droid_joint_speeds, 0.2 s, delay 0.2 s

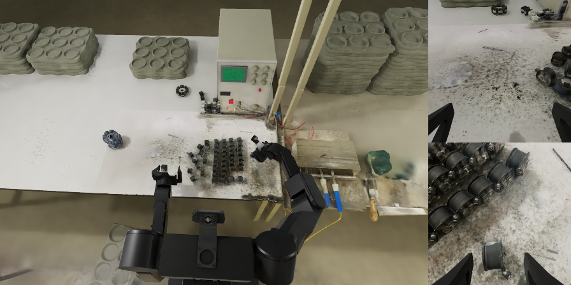R joints -48 32 49 -55 -45 38 43, 578 -218 50, 38 45 -81, 78 -63 2, 49. L joints -3 -6 2 105 4 0 -31, 453 233 93, 95 1 -32, 0 -100 -2, 99. Camera -95 -35 1268, 51 3 -86, 3 -100 -1

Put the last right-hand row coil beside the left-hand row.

[0.00, -0.03, 0.02, 0.08, 0.05, 0.01, -0.07, 0.50, 0.00, 0.00, 0.00, 0.00, 0.00, 0.00, 0.00, 0.01]
